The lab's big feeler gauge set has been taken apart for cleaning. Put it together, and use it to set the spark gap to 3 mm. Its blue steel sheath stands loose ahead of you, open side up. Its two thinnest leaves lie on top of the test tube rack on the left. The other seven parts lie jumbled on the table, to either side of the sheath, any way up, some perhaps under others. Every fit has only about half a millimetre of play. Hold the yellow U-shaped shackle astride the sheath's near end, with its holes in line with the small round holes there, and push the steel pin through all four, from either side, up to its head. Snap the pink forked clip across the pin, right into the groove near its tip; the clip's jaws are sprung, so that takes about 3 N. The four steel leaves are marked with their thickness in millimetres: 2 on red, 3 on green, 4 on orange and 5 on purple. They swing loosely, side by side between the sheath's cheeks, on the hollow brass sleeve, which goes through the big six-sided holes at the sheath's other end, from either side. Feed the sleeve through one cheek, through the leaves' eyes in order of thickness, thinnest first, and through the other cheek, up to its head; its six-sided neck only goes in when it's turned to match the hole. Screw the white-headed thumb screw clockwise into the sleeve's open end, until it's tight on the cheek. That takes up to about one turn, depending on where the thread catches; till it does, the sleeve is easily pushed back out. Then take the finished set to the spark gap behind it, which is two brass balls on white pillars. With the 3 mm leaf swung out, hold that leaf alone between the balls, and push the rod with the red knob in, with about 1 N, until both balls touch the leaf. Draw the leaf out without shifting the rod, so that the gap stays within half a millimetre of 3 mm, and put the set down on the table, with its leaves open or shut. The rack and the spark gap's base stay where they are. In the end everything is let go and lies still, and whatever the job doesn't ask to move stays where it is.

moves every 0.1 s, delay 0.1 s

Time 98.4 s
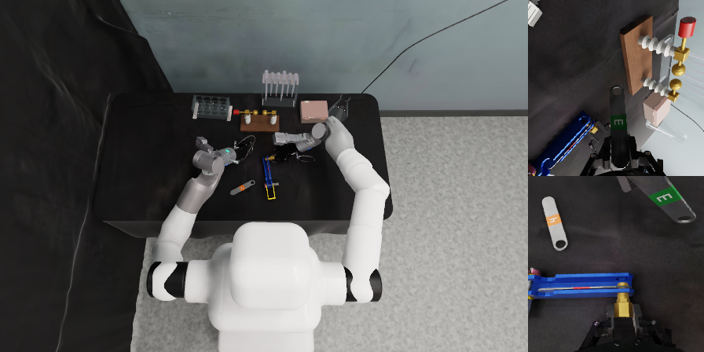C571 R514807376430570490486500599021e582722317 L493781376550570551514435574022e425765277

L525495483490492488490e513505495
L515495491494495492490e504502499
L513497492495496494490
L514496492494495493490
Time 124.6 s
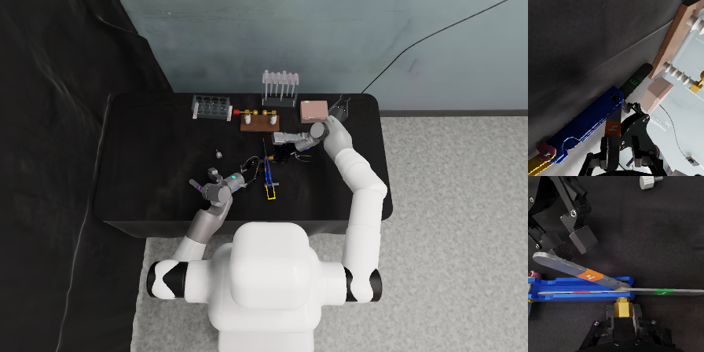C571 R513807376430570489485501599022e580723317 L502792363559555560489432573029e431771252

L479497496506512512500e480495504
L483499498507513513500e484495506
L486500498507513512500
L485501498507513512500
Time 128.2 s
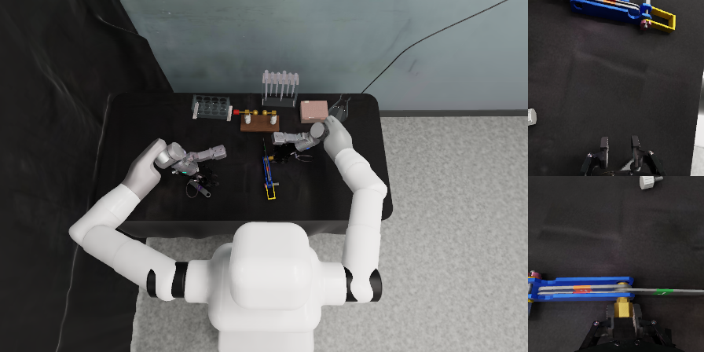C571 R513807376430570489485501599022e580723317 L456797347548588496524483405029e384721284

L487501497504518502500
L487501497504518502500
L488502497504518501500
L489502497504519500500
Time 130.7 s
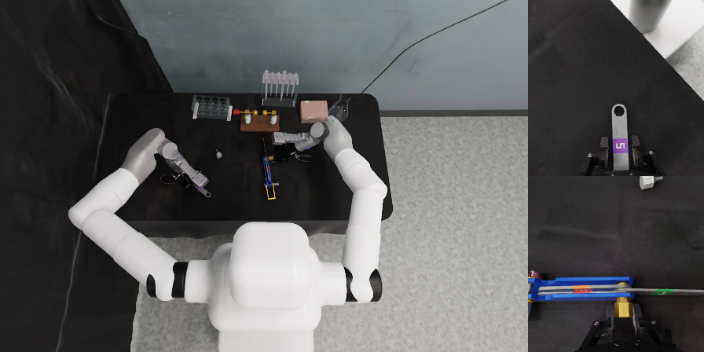C571 R513807376430570489485501599022e580723317 L440805343534590474438500422029e388711295

L499508499
L500507499e503493506
L499508499e503492507
L498507501
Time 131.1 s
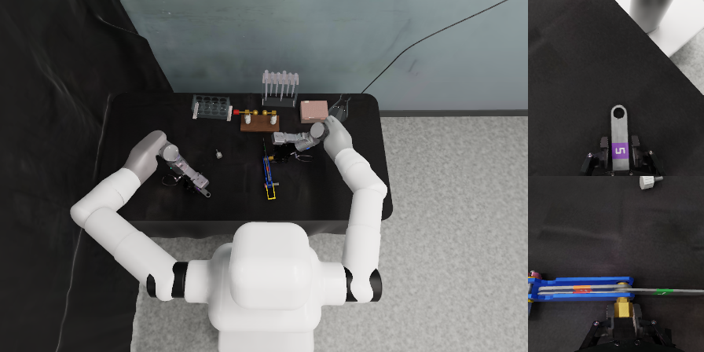C571 R513807376430570489485501599022e580723317 L440808342534590473438500422029e389711296

L499505501
L500503500
L499503499
L500503500500500500470
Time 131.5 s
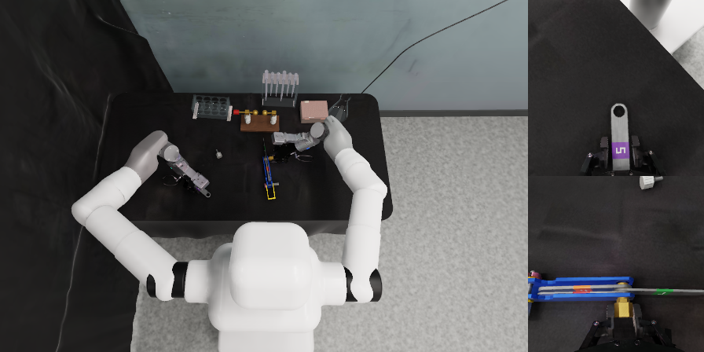C571 R513807376430570489485501599022e580723317 L440810343534590474438500422029e389710297

L500502500500500500470e502495503
L500501499500501500479e501494503
L499501499500501501478
L499501499500500500478
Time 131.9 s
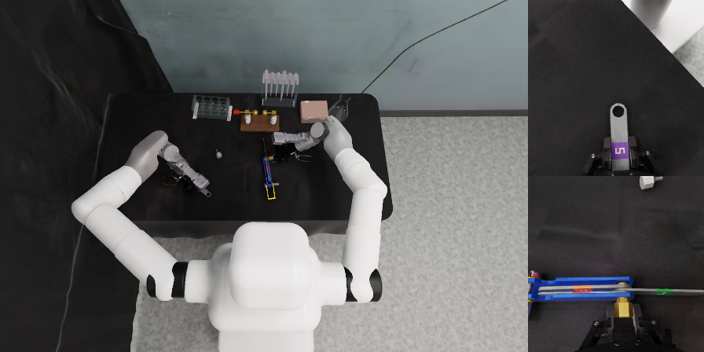C571 R513807376430570489485501599022e580723317 L440810343534590474438501422022e390709298

L499501499
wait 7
L502490500500498501490
L504478500500496501490
L515480505501490501490
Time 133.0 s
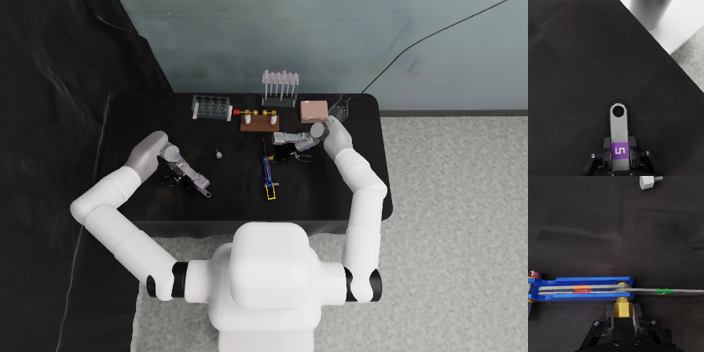C571 R513807376430570489485501599022e580723317 L440808342533591474439499420022e389709297

L523490509502484502490
L527496506502483502490
L526496506501483501490
L527496506501483500490e502496503
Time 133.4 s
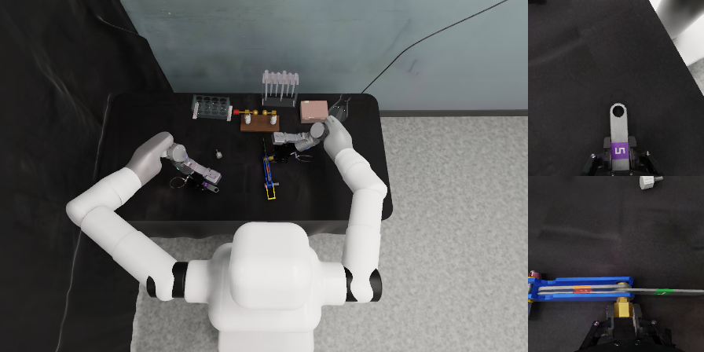C571 R513807376430570489485501599022e580723317 L450804345535592485463499407022e388707296

L527497506501483501490e502497503
L526497505501483501490
L527497506501483500490
L527498505500483499490
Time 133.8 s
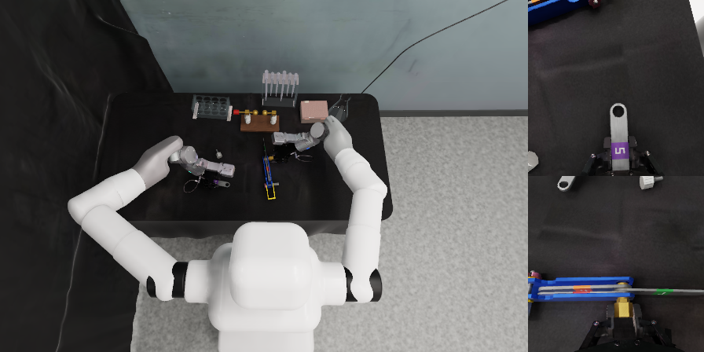C571 R513807376430570489485501599022e580723317 L459804348536593495486500401022e389707297

L528498505501483499490
L528498505501483499490
L528497504500483498490
L528497504500483497490
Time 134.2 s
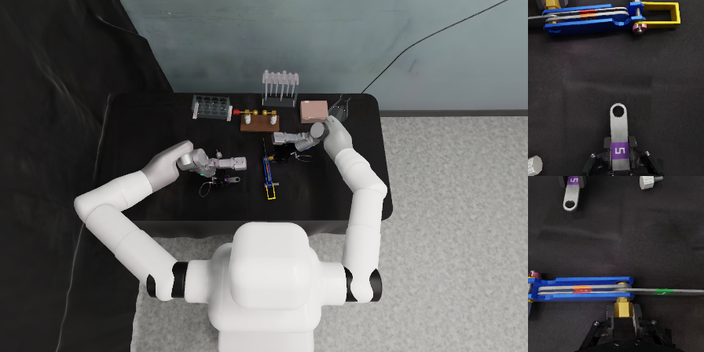C571 R513807376430570489485501599022e580723317 L470803351537593507517501401022e391711298

L528498504501483497490
L528499504501484497490
L525499503500486497490
L518499502500490497490
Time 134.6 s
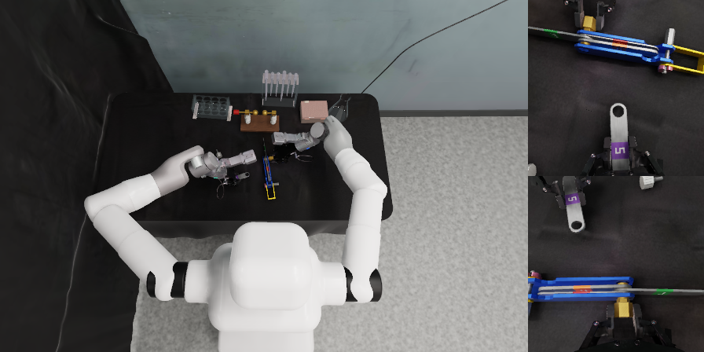C571 R513807376430570489485501599022e580723317 L479803353537591516538501408022e393717299

L512504501500494498490
L508508501500496499490
L507509500500497499490
L506507501500497499490
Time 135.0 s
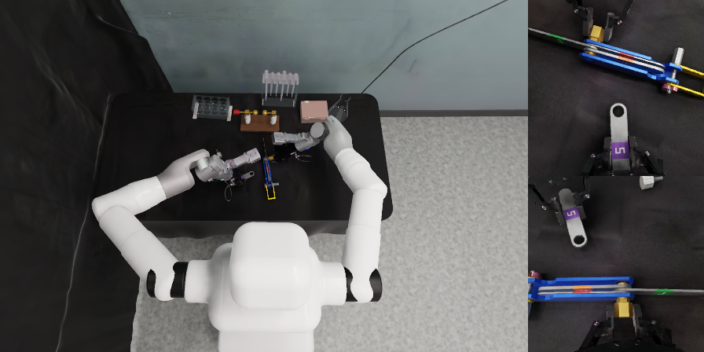C571 R513807376430570489485501599022e580723317 L484806353538590520547500412022e395722300

L505505501
L503504501
L501505502
L501507502
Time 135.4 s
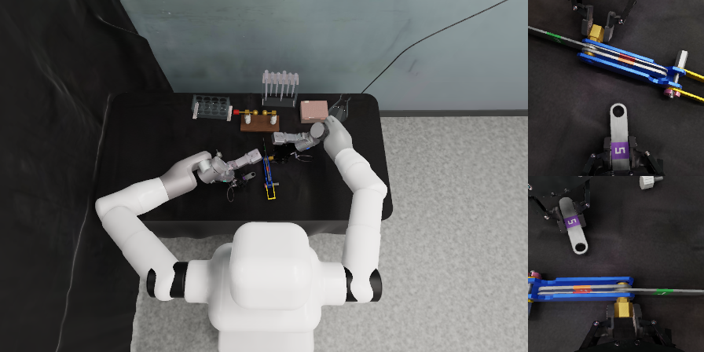C571 R513807376430570489485501599022e580723317 L485808354538590520548499412022e396724300

L501505500
L501502499
L501501500
L500500501
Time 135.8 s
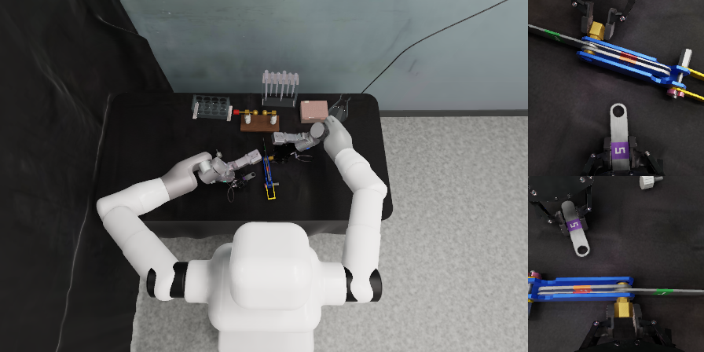C571 R513807376430570489485501599022e580723317 L485810354538590520548499412022e396724300

L500500501
hold
hold
L500500501500499500514
L500500500500499500513
L500500500500500500510
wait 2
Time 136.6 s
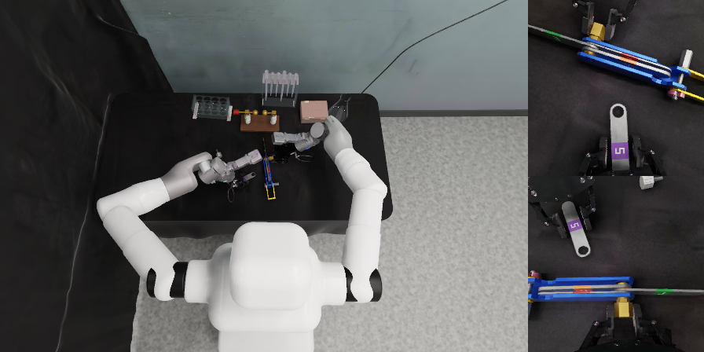C571 R513807376430570489485501599022e580723317 L485809354538590521549500413032e396724300

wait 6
L500486500501500498500
L499472499502500496500
L498474500506500490500
L497484499509500485500
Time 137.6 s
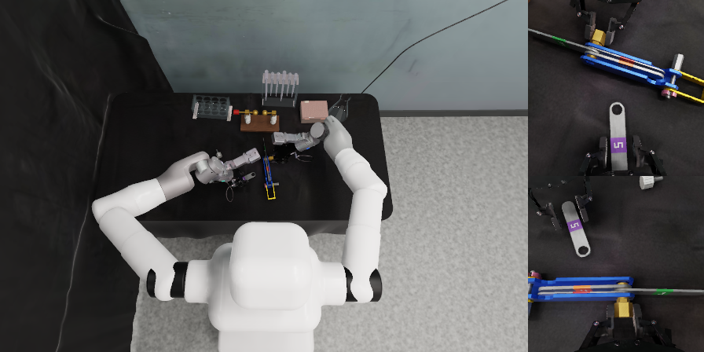C571 R513807376430570489485501599022e580723317 L485802354545586525548500413032e392722296

L493493495509500484500
L494495493509500484500
L495501494505500489500
L496507494502500495500
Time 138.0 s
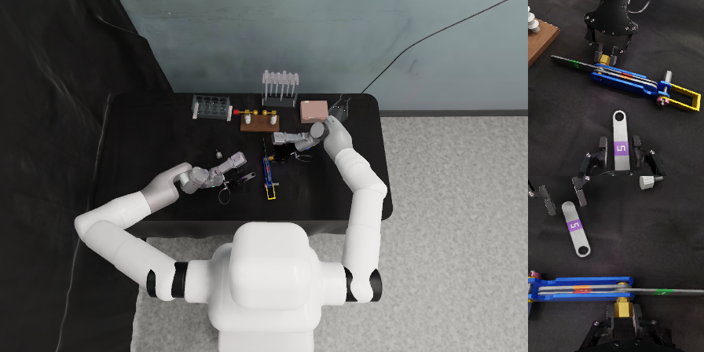C571 R513807376430570489485501599022e580723317 L483800353562571534549500413032e385721286

L499507498502500496500
L499508498502500496500
L499506498501500497500
L499503498
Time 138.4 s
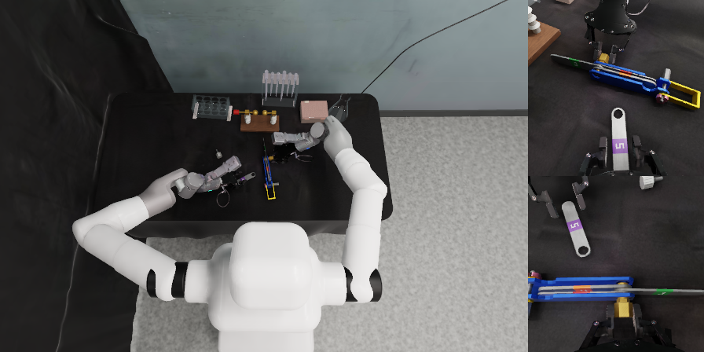C571 R513807376430570489485501599022e580723317 L483803353565567536549500413032e384722284

hold
hold
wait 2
L501505500
L501509500
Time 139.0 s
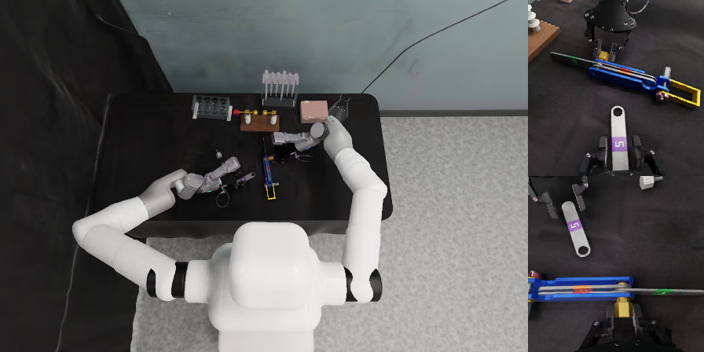C571 R513807376430570489485501599022e580723317 L482803353565566536549500413032e384723284

L501510499
L501507499
L501507500
L501507500
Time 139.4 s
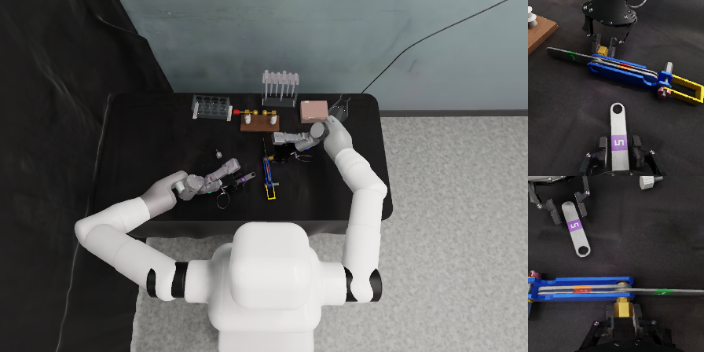C571 R513807376430570489485501599022e580723317 L483807353565566536549499413032e385724284

L501508500
L501505500
L501503500
L501502500
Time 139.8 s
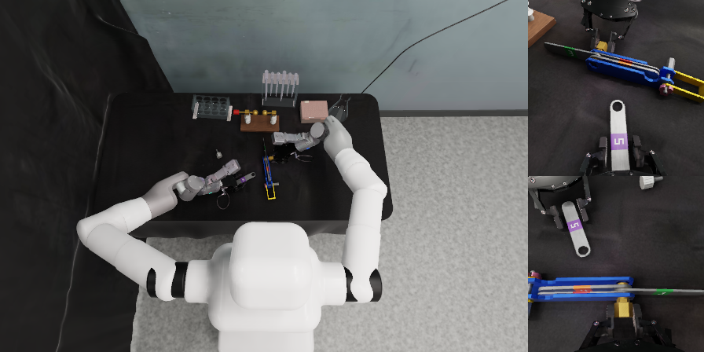C571 R513807376430570489485501599022e580723317 L483809353565567536549499413032e386725285

L501502500501499500467
L501501500501500500467
L502501498500500500479
L501500499499500500479
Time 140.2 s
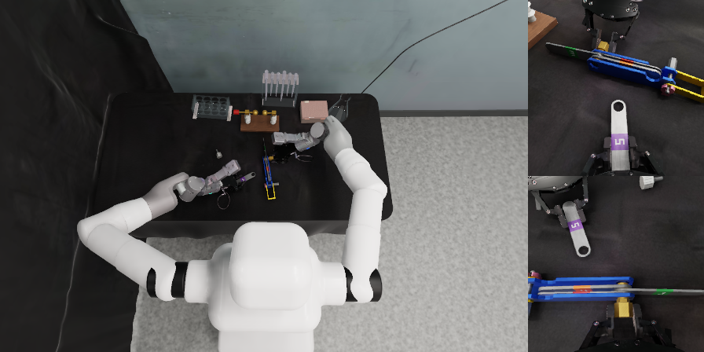C571 R513807376430570489485501599022e580723317 L483809353565566537549500413022e386725285

L501500499499500500479
hold
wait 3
L500489500
L500478500
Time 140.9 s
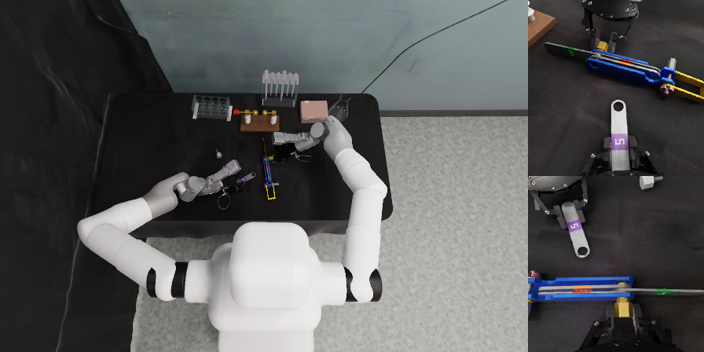C571 R513807376430570489485501599022e580723317 L483809352565567536549499413022e385725285

L503467501501498498490
L507462501501497498490
L512457498501495497490
L516451497501493496490
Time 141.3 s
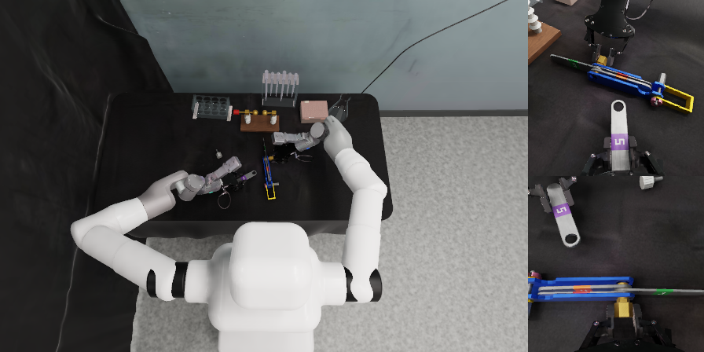C571 R513807376430570489485501599022e580723317 L485795351564566539554497416022e383721283

L521462492501490495490
L524474491501489494490
L517489491487482486490
L508494497476474479490
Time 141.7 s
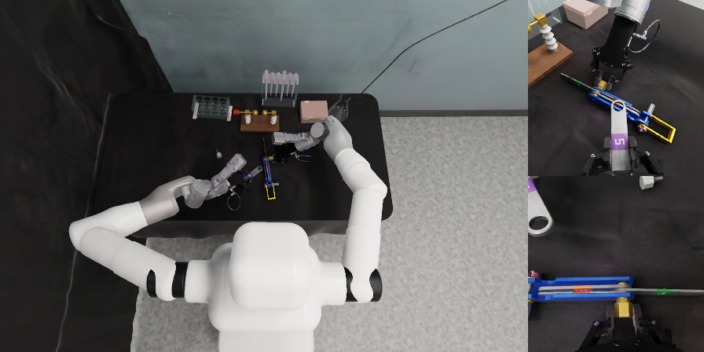C571 R513807376430570489485501599022e580723317 L492785348562563547566489426022e382721281

L500498502473472478490e501514490
L501498501473472477490e501514490
L500499502472471478490
L500499502472472479490
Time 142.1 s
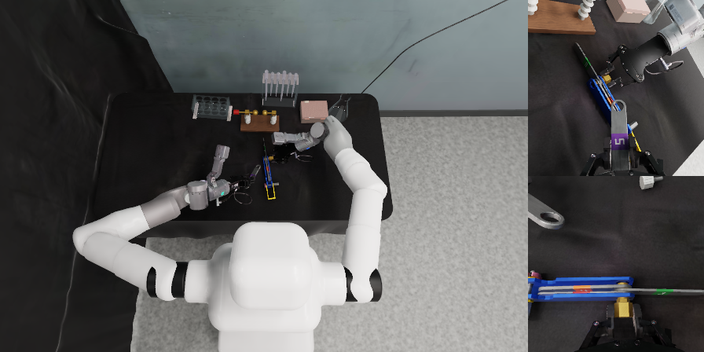C571 R513807376430570489485501599022e580723317 L493785347563562547577443472022e383726279

L500497503473471478490
L499498502473471478490
L500499501473472478490
L500499502473472479490e520553464
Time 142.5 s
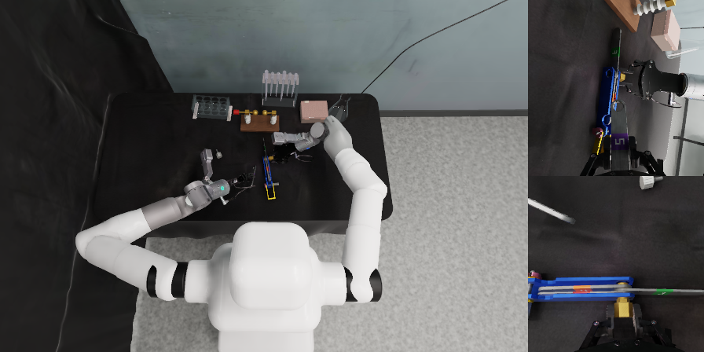C571 R513807376430570489485501599022e580723317 L493785347563562547554422532022e385732275

L500498502472471478490e548589437
L498500500467465473490e572597426
L503505496474467476490e570575431
L511509490486475483490e557546445
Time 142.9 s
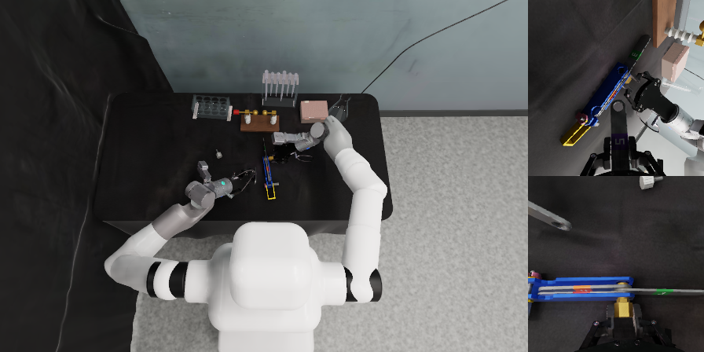C571 R513807376430570489485501599022e580723317 L495783348562562548516430569022e397753262

L513505490496489492490
L512504494499495496490
L511508496500494497490e527512480
L513509494499495496490e531512477
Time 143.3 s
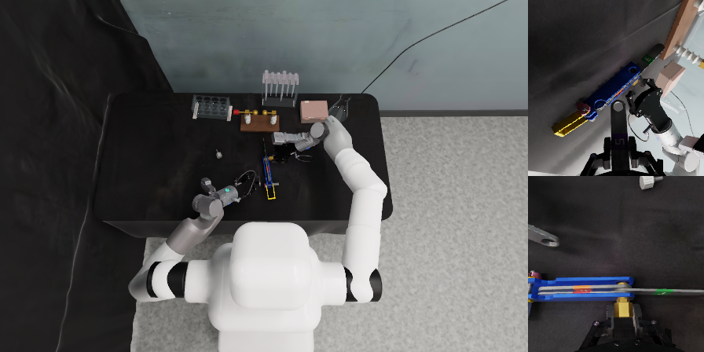C571 R513807376430570489485501599022e580723317 L499786345560558555495434575022e412764248

L511508495498495496490
L506505499499496498490
L505505499
L503506501e514504492
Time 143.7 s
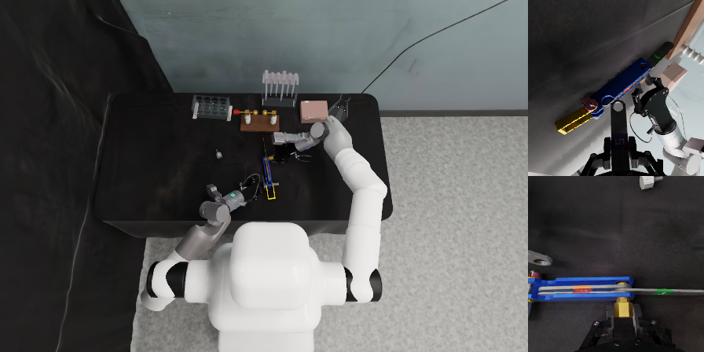C571 R513807376430570489485501599022e580723317 L504789343560556557488436576022e420767241

L503507502e516504492
L503506501
L502506502
L501503502
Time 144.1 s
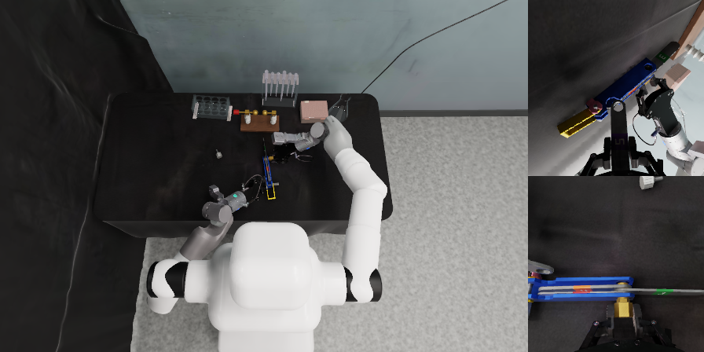C571 R513807376430570489485501599022e580723317 L505791344560557557488436576022e424768240

hold
hold
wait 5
L503501500
L506502501500499500490
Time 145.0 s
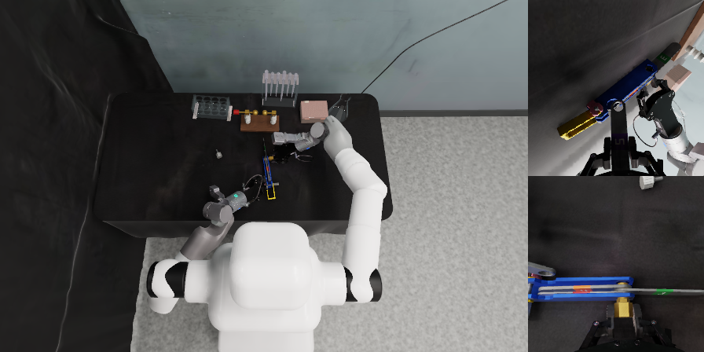C571 R513807376430570489485501599022e580723317 L506792344560557557488436576022e424768240

L508502500
L505501500
L504501501
L505501502e509502500
